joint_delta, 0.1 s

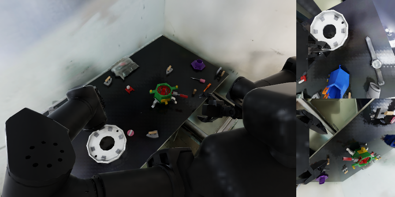R joints 97 -138 -85 -142 -95 64 -59, 348 -30 27, 61 33 -72, 79 -23 57, 94. L joints -7 126 -22 -124 -138 -26 53, 316 464 76, 0 -1 -100, 98 22 -1, 4. Camera -29 326 767, 54 -12 -83, -21 -98 1

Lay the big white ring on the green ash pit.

L510538586491527513537496
